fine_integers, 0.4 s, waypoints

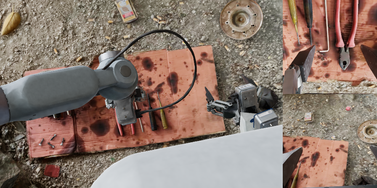R 314 -218 266, 82 11 -56, 14 -99 1, 101. L 334 37 114, 1 -6 -100, -4 100 -6, 69. Camera 97 40 1205, 23 -4 -97, -18 -98 0
31407,-21827,26561,-27241,-1982,-14440,10140,33354,3733,11410,-562,31281,-933,6942

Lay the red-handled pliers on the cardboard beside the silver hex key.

done
